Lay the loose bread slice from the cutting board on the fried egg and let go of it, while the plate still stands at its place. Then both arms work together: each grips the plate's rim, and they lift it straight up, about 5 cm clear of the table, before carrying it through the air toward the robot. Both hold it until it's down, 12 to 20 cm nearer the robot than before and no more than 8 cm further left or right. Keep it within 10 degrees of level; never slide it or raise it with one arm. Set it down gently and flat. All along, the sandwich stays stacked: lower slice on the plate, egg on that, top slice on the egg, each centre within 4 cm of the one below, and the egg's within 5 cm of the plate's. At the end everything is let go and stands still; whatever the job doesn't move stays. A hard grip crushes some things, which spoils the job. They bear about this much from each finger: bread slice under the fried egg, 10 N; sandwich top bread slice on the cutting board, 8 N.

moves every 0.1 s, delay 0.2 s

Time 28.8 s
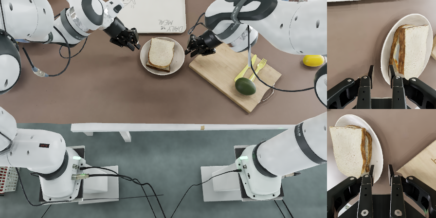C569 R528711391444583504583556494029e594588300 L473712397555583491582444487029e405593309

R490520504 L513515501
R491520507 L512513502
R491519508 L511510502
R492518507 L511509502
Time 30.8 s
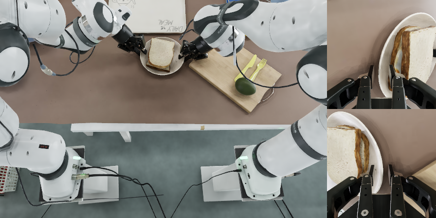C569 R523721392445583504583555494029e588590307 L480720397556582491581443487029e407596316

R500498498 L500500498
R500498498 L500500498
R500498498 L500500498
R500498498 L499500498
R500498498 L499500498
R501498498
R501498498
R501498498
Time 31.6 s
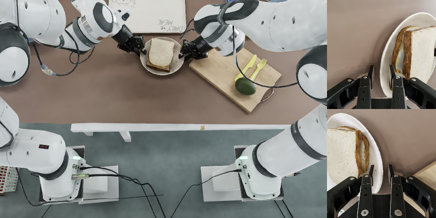C569 R523721392445583505583555494029e588590307 L479721397556582491581443487029e407596316

R501498498
R500498498499500501471 L499498500500500500471
R500498498499500501471 L499498500500500500471
R500498498499500501472 L499498500500500500471
R501499498500500500488 L500498500500500500488
R500499498500499500494 L500498500500500500495
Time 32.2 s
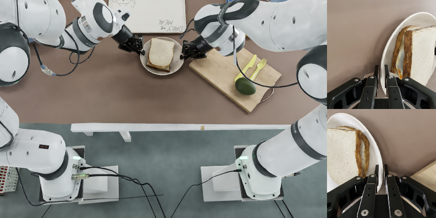C569 R523721392444583504583556493009e588590307 L479721397556582491581443487009e407596316

R500499498500499500494 L500498500500500500495
R500499498500499500494 L500498500500500500495
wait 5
R500499498
R500496498 L499495500
R500492499 L499491500
R500484499 L499483500
R500476499 L499475500
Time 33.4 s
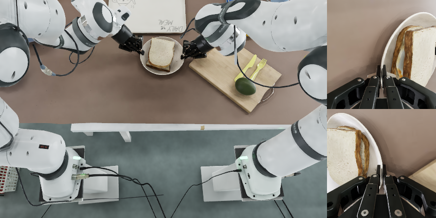C569 R523720392444583505582556493006e589590306 L479720397556582491581443487005e407596315

R501469498 L500467499
R501464498 L499462499
R501467489 L500465490
R501472481 L500470482
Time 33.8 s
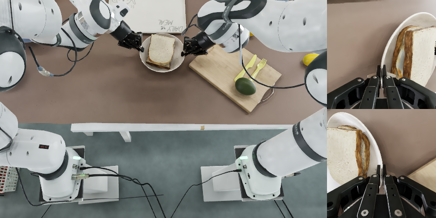C569 R523713392443582504582557495006e591589303 L479714397557582491581442487005e406594311

R502483467 L501481469
R503491457498502498494 L502490458
R504497459499502498494 L502496459
R504499455499502498494 L503499455
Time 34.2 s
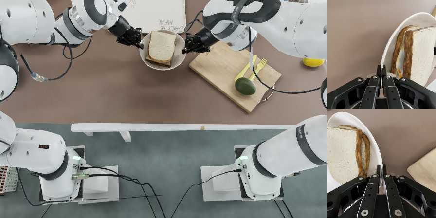C569 R523704386442582504582558495006e596586293 L480705391557582491581442487005e406591302

R504500455 L503500454
R504500460501502498494 L502500459
R504500458502503498494 L502500458
R503499457502503499494 L502499457
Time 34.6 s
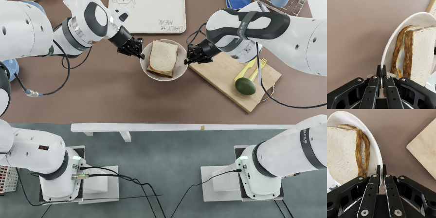C569 R525704374443582501582557495006e600586284 L481705379557582489581442487005e406589293

R503500462502503499494 L501499462503499501495
R503505466502503499494 L501504465503499501496
R503509469502503499494 L501509469503499501495
R502520480502503499494 L500519480503499501496
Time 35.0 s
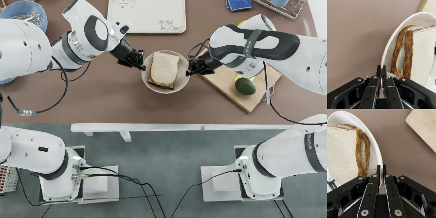C569 R526705361443582501582557495006e605586274 L482705367556582488581442488005e405588283

R501528489502504499494 L499528490503499501496
R500523499502503499494 L499523499503499501496
R500526504502503498494 L498526504
R500528508501502498494 L498528508
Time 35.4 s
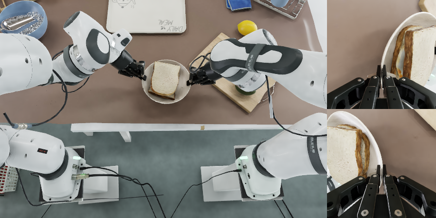C569 R527709353443582502582557495006e608587270 L483709359556582489581443487005e405588279

R500526509501502498494 L498526509
R500526509501502497494 L499527509
R500525511501502497494 L499525510
R500520511501502497494 L498520511
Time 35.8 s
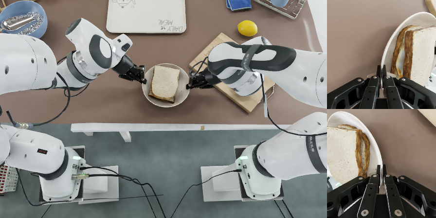C569 R527714352442581502581558495006e606586274 L483714357556582489581443487005e406588281

R500519512501502497494 L498518511
R500518512501502497494 L498517511
R500517512501502497494 L499516511
R501517511501502497494 L499517511
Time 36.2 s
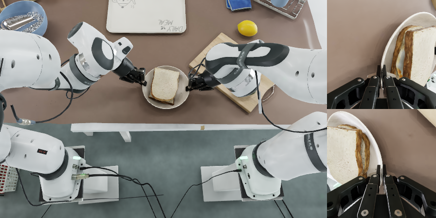C569 R526717352442582502581558495006e603586277 L483718357556582489581443487005e406588285

R501518511501502497494 L499518511
R501517511501502497494 L499517511
R501516511501502497494 L499516511
R501515511501502497494 L499514511
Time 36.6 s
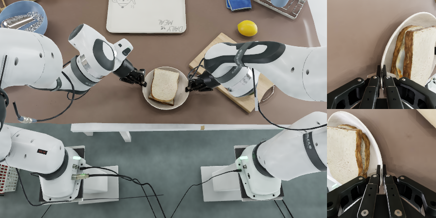C569 R526720352442582502581558495006e602586280 L483720357556582489581443487005e407588287

R501513512501502497494 L500512511
R501512511501502497494 L500512511
R501512511501502497494 L500512511
R501512511501502497494 L500512511
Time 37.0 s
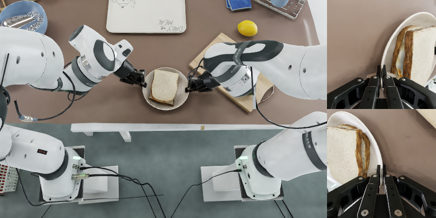C569 R526721352442581502581558495006e601586281 L483721357557582489581442487005e407589288

R501512511501502497494 L500512511
R501512510501502497494 L500512510
R501512508500502497494 L500512508
R502512506500502497494 L501512507
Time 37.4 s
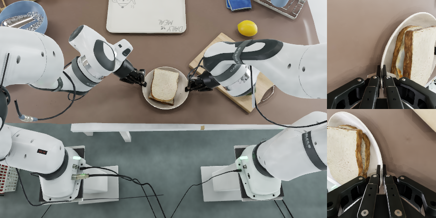C569 R526721353442581503581558495006e601586282 L483721358556582491581443487005e407589288

R502512504499501497494 L501512505
R502512503499501497494 L501512504
R502512503499501497494 L501512504
R502512503499501497494 L501512504
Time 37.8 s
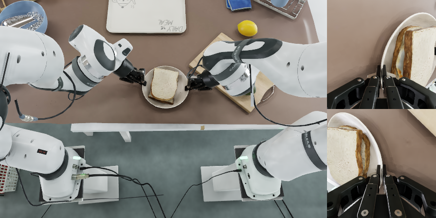C569 R526721354442581504581558495006e601586282 L483721359556582492581443487005e407589288

R502512503499501497494 L501512504
R502512503499501497494 L501512504
R502512503499501497494 L501512504
R502512503499501497494 L501512504
R502512503499501497494 L501512504
R502512503499501497494 L501512504
R502509502499501497514 L501509503499501500514
R501506501499501497510 L501506502499501500511
R501502500499501497510 L501503502499501500511
R500498499499501497500 L502498501
R503487499499501498509 L499488501499501500510
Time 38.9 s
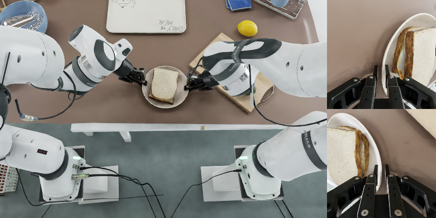C569 R526721354443582505582558495016e600586283 L482722359556582492581443487016e407589288

R508479498498501498510 L494480501499501500510
R514465498498502499510 L488466501499501500510
R519451497 L482454499
R521438495499502502500 L481441497
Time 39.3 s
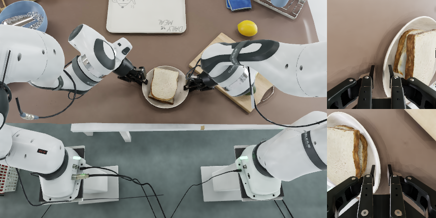C569 R527721354445584504584555496026e601586281 L482721361556582493581443487026e407589288

R522431491499503503500 L482433494
R519440489500503502500 L486441491
R516452488500503501500 L490453489
R514472487 L492472488498501503500
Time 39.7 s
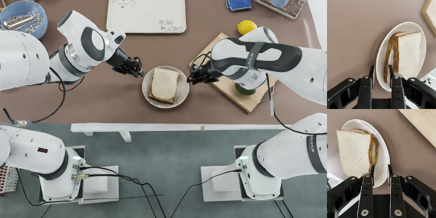C569 R529706356444583503583556496026e608587270 L478707364558581493580442486027e404588278

R512487489498503498500 L493486488497501503500
R511496490498503497500 L493495489497501503500
R511500492497503497500 L492498490496501503500
R510499493498503497500 L492498490496501503500
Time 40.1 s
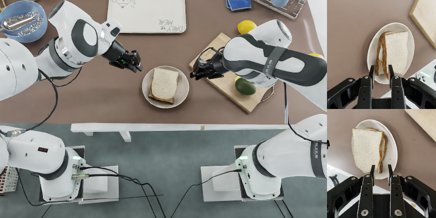C569 R530697355442581505581558497026e614590259 L478698363558581494580442486027e402589270

R510498493498503497500 L492498490496501503500
R508497494498502498500 L494497492498501503500
R506496495 L496496494
R504496497 L498496496
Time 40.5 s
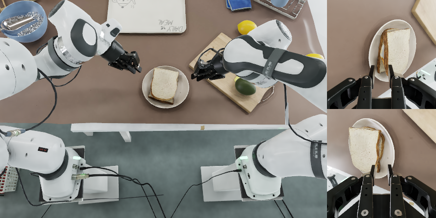C569 R532698354444583504582556495026e614590258 L477699362557582491581442487027e402589269

R502498498 L499497498
hold
L499502499
R498501501 L499503499
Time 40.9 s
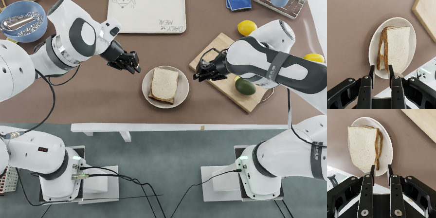C569 R533697353444583504583556494026e614592255 L476697361556582491581443486027e402589268

R498501501 L500503499
R498501501
R498501501
R498501501
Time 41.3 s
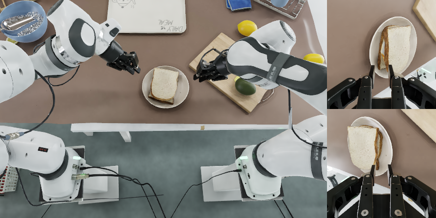C569 R534697353444583504583556494026e615592255 L476697361556583491581444487027e402589267

R498501501
R498501501
R498500501
R498500501
R498500501
R498500501
R498500501 L500500502
R498501501
R498501501
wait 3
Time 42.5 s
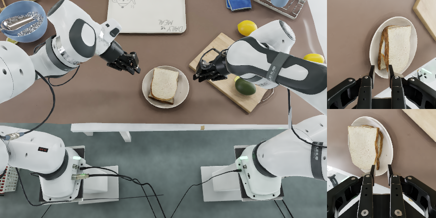C569 R533697353444583504583556494026e614592255 L476698361555583491582444486027e402589267

hold
hold
hold
hold
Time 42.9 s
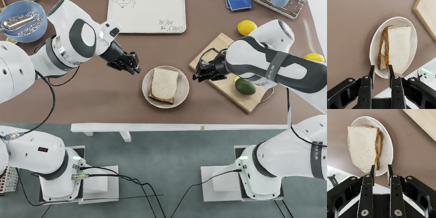C569 R533697353444583503583556494026e614591256 L476698361555583491582444486027e402589267

done
